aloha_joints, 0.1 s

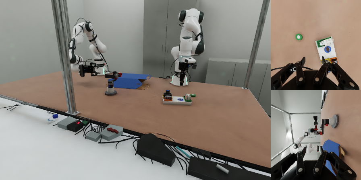R joints -7 29 16 -131 90 97 -70, 435 -182 178, -8 100 2, 0 2 -100, 60. L joints -31 -10 43 -150 12 141 -90, 417 615 133, -1 -1 -100, 100 7 -1, 70. Camera 1665 804 487, -85 -41 -32, -43 90 0
[-0.540, -0.180, 0.750, -2.613, 0.202, 2.459, -1.579, 0.79, -0.129, 0.513, 0.281, -2.291, 1.567, 1.687, -1.224, 0.68]

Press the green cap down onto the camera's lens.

[-0.451, -0.343, 0.756, -2.695, 0.329, 2.403, -1.518, 0.78, -0.129, 0.513, 0.281, -2.291, 1.567, 1.687, -1.224, 0.67]
